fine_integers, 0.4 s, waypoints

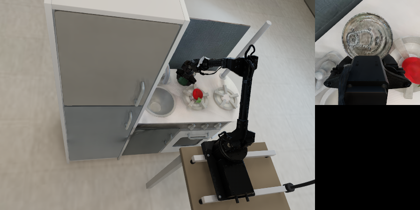R 391 27 52, 20 -16 -97, -62 -78 0, 44. Camera -203 501 898, 45 -32 -83, -15 -95 28
39089,2729,5186,28624,-10043,3803,4421

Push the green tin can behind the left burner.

39628,1024,4986,28627,-9817,3911,4383
